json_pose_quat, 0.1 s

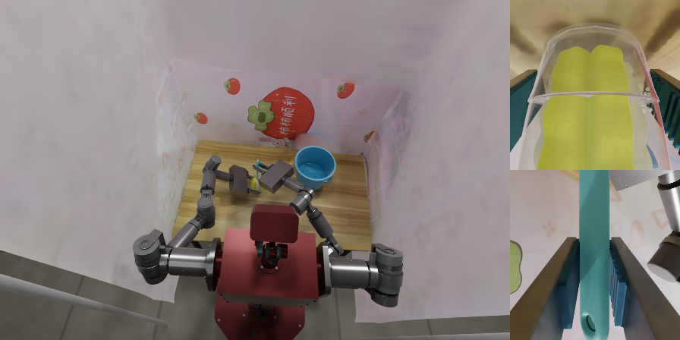R 490 57 239, 60 72 -34, -77 64 -1, 15. L 491 56 28, 10 -79 -61, 99 13 0, 67. Camera -157 31 1303, 51 3 -86, 6 -100 0
{"right": {"position": [0.490, 0.057, 0.239], "rotation": [0.520, -0.350, 0.741, 0.242], "gripper": 0.015}, "left": {"position": [0.491, 0.056, 0.028], "rotation": [0.332, 0.592, 0.674, -0.291], "gripper": 0.067}}

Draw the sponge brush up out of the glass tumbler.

{"right": {"position": [0.490, 0.057, 0.245], "rotation": [0.519, -0.350, 0.741, 0.242], "gripper": 0.000}, "left": {"gripper": 0.051}}
